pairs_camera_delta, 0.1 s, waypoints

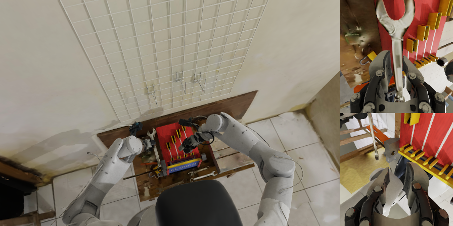R 60 182 1269, -66 54 52, 66 9 74, 24. L -86 163 1313, 43 6 90, 84 -40 -37, 18. Camera 1481, -1 -41 -91

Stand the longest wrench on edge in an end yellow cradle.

R: position x=+0 y=+0 z=+0 rotation rx=+0.0 ry=+0.0 rz=-0.1 grip=+1 | L: position x=+47 y=-8 z=+0 rotation rx=+1.3 ry=+5.2 rz=-6.1 grip=-18
